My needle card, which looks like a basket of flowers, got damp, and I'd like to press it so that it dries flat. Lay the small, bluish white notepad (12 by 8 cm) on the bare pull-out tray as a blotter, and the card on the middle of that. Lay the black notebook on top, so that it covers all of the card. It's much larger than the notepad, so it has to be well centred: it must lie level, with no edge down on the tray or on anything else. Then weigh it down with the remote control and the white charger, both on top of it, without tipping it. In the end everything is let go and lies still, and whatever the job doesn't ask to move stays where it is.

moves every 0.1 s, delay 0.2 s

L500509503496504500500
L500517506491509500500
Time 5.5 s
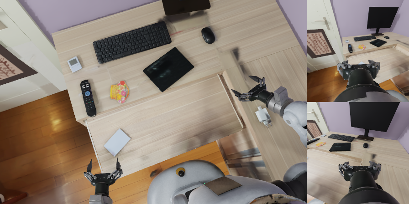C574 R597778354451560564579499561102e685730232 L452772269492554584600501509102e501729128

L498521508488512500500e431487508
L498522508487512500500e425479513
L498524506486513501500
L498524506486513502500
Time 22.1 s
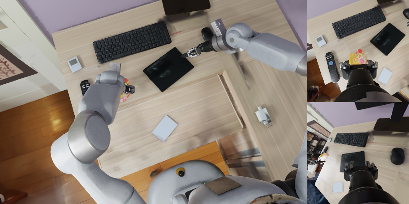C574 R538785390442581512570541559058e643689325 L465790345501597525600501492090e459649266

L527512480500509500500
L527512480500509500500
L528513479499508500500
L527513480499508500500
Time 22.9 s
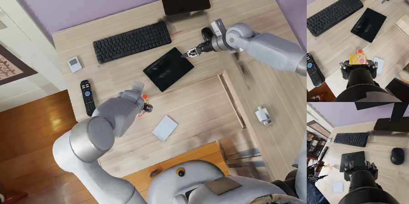C574 R538785390442581512570541559058e643689325 L486800329507597524595500469090e460649267

L527514480500508500500
L527513479500509500500e492515502
L526513478499509500500e490517501
L528513479499508499500
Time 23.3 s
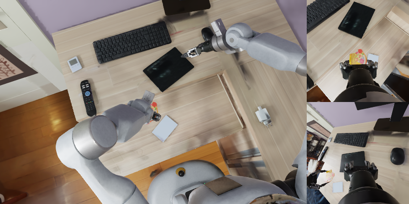C574 R538785390442581512570541559058e643689325 L496805322510597523591501458090e460652269

L527513480499508499500
L527514480500508499500
L525515481500508500500e496520505
L522514482499507500500e493523503
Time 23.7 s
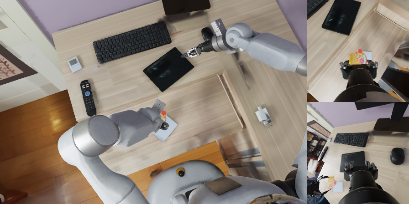C574 R538785390442581512570541559058e643689325 L507810314513597522585500448090e459658271

L516510488499504499500
L509511493500503500500
L506513496500503500500
L505513496e493519500
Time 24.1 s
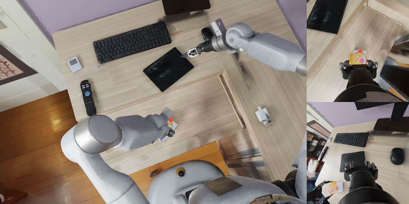C574 R538785390442581512570541559058e643689325 L514815308515597520580500441090e458665273

L502511499500501500500e490519498
L502508499
L501506501
L500506502
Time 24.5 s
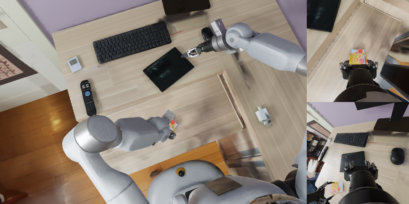C574 R538785390442581512570541559058e643689325 L516820306516597519579499438090e456671273

L500506502e495511498
L500506501e493512497
L499506501
L500504501
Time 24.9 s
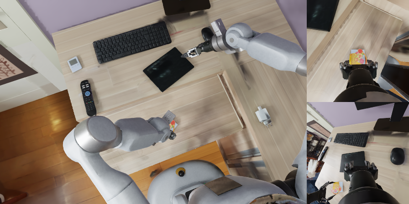C574 R538785390442581512570541559058e643689325 L516822307516597519579500438090e456674273

L500502501500500500514
L500501501500501500513
L500501501501501500510
L500501501
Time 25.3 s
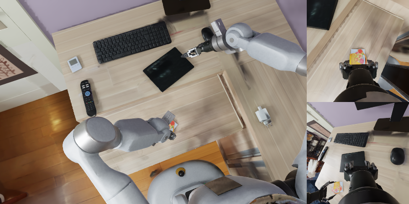C574 R538785390442581512570541559058e643689325 L516824307516597519579499438095e455676273

hold
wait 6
L499488501499498500500
L499477502499497500500
L499471511499490497493
